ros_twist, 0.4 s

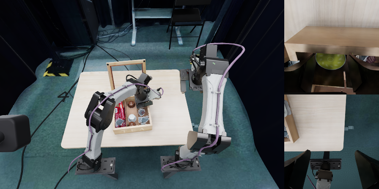R 277 -275 298, 43 -1 -90, -1 -100 1, 86. L 363 -29 44, 13 -32 -94, -99 -10 -10, 60. Camera -133 -29 884, 56 0 -83, -3 -100 -1

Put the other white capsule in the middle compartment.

right_twist: {linear: {x: 0.000, y: 0.000, z: 0.000}, angular: {x: 0.00, y: 0.00, z: 0.00}}
right_gripper: {position: 0.087}
left_twist: {linear: {x: 0.001, y: 0.001, z: -0.001}, angular: {x: 0.00, y: 0.00, z: 0.01}}
left_gripper: {position: 0.051}
